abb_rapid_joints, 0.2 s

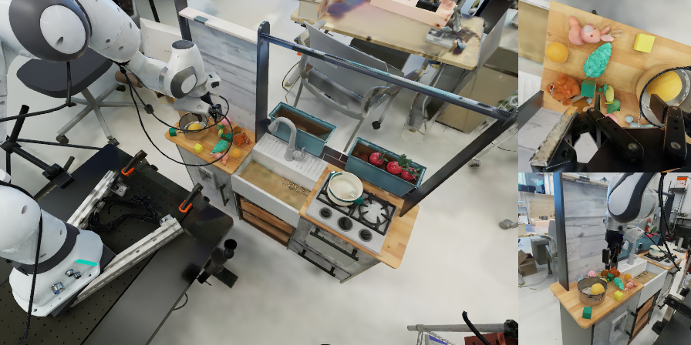R joints 16 46 -9 -105 5 153 -13, 633 76 129, 4 -6 -100, -33 94 -7, 70. Camera 134 -515 926, 44 29 -85, 56 -83 0
MoveAbsJ [16.5,46.1,-9.1,-105.2,5.5,153.1,-13.2], vmax, fine, tool0;
g_MoveTo 69.7;

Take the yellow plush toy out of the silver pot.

MoveAbsJ [18.0,46.9,-7.4,-101.0,0.7,146.0,-20.6], vmax, fine, tool0;
g_MoveTo 72.2;
